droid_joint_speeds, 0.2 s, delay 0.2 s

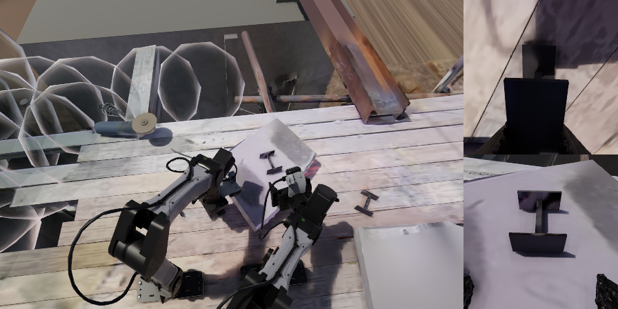R joints -43 49 19 -8 -48 -32, 258 -226 127, 88 20 -42, 22 -98 0, 84. L joints -35 92 64 -65 0 27, 216 11 78, -3 3 -100, -88 -47 2, 29. Camera -111 -38 932, 52 -4 -85, -10 -99 -2

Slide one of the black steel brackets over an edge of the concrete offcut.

[0.00, 0.00, 0.00, 0.00, 0.00, 0.00, 0.11, -0.01, 0.01, -0.01, 0.01, -0.02, -0.03, 1.00]
